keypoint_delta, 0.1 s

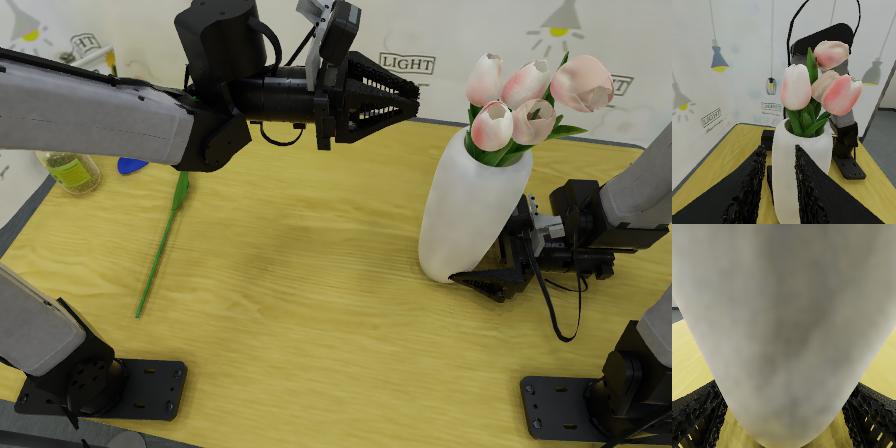R 160 505 285, -99 6 8, 9 2 100, 87. L 66 281 336, 99 -1 -11, -11 -6 -99, 26. Camera 544, -2 84 55, 100 3 0

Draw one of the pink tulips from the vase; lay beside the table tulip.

R500499502500496507499493494 L528509498496487490500492480
